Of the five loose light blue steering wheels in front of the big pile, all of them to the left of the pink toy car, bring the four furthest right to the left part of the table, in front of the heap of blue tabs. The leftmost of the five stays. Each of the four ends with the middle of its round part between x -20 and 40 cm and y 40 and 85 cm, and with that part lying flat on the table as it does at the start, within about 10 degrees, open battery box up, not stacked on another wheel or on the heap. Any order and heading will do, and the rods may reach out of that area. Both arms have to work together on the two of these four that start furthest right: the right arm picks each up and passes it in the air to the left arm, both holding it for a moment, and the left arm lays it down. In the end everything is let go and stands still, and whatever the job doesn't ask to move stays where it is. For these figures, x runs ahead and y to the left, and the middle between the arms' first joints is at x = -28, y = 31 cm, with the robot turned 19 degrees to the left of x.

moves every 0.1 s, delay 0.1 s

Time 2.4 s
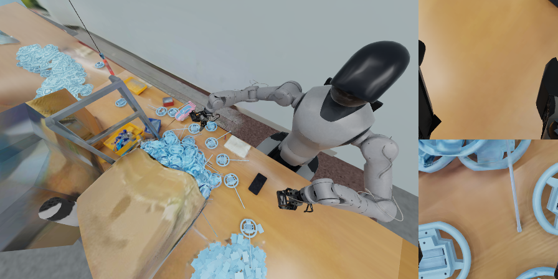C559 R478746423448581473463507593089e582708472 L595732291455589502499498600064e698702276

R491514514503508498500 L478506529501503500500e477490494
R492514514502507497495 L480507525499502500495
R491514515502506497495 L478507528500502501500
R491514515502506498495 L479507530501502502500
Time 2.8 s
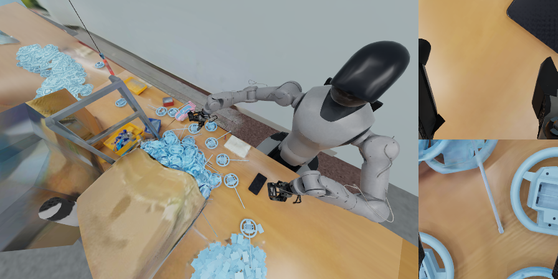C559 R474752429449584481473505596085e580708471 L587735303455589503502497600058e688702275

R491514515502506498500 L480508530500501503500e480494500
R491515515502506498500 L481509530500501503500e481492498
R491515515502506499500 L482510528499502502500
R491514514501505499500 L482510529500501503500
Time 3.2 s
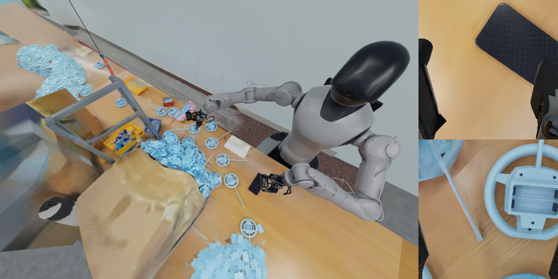C559 R471758435450586488482503598082e578708469 L579738314451587504503497600057e680702277

R492515513501505498500 L483511530501501504500
R492515514501504498500 L484512531501501504494e483502508
R492515514501504499500 L484513531501500504494e482501508
R492514513501503499500 L483511530500500504495
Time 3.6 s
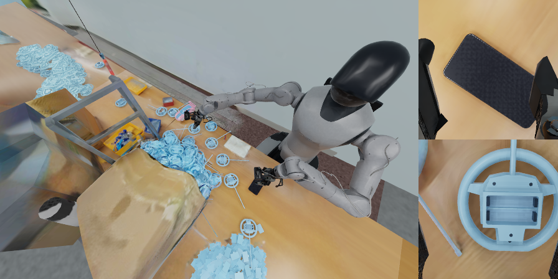C559 R467763441451587492488502599082e576708467 L572742326446584505503496600054e673704281

R494514510501503499500 L483511530500501503500
R496508506 L483512531500501503500
R499503501 L483512530500500504500
L484512531501500504500
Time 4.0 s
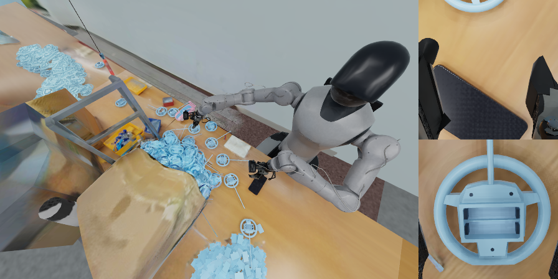C559 R465767445451587495491501600082e574708465 L564746337441581505504497600051e666707287

L484512531501500504500
L484512530500501503500
L484513531500501503500
L484514529500500504500
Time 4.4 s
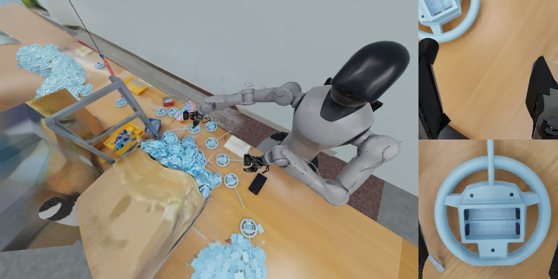C559 R465767445451587495491501600082e574708465 L558750349436577506504496600051e661710296

L485516529501500503500
L486518528501500502495
L486519527500500503495e494512530
L492513517e498510521
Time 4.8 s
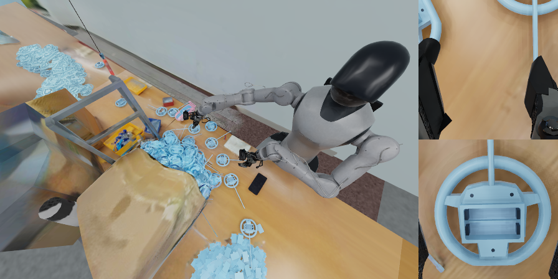C559 R465767445451587495491501600082e574708465 L550757361432573505505497600047e656714306

L495512515
L491511513501500501500
L492512515
L496510510500500501500
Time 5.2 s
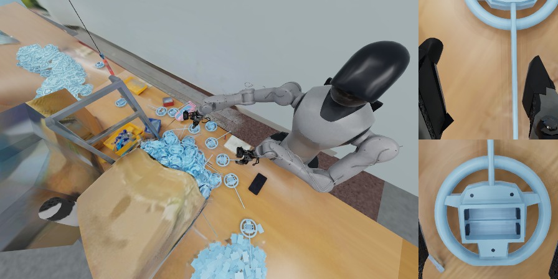C559 R465767445451587495491501600082e574708465 L548761366431572506505496600047e655716312

L496508509
L497508508
L497507507
L497505506
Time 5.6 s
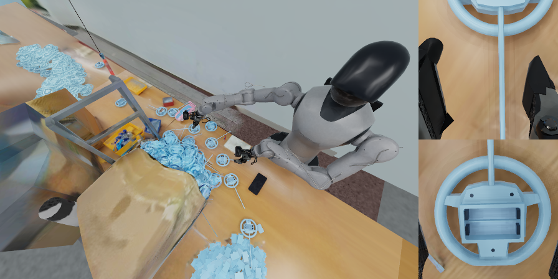C559 R465767445451587495491501600082e574708465 L546764369430571506504496600047e655717316

L498504506
L498504506500500501500
L498505505
L498505505
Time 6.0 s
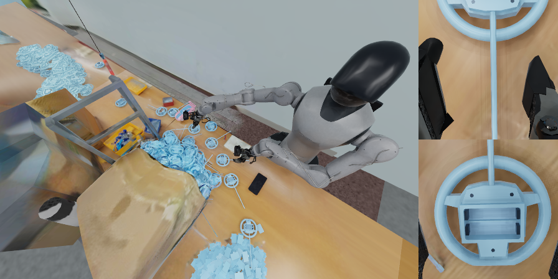C559 R465767445451587495491501600082e574708465 L545766371430571506504496600047e654717318

L499503504
L500501503
hold
hold
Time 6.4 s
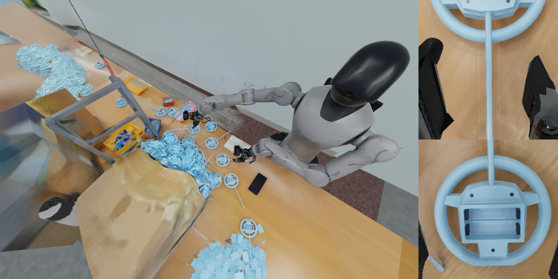C559 R465767445451587495491501600082e574708465 L545767372430571506504496600047e654718320

hold
R501510500500499500500 L502509500
R502519501 L505518499
R504523500500498499500 L506523498
R503521500 L506523497
R501516500 L504518497
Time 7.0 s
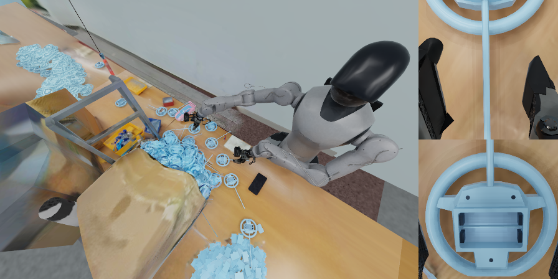C559 R465774445451587494490501599082e575709464 L546773372429570506505496600047e656719321

R501512499 L503514498
R500509499 L501510498
R500509499 L500509500
R500505499500500500460 L500505501500500500460
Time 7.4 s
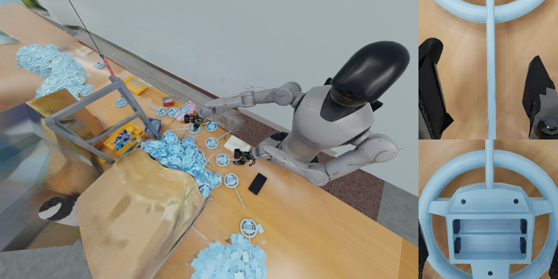C559 R466779445451587494490501599082e575710462 L547778371430571506504496600047e657720322

R501502499500500500460 L501502501500500500460
R500500500500500500460 L500500500501500500466
R500500500500500500460 L500500500501500500486
R500499500500500500460
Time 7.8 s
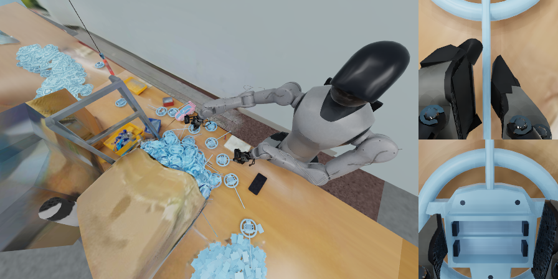C559 R466780445451587494490501599057e575711462 L547779372430571507505496600005e657720322

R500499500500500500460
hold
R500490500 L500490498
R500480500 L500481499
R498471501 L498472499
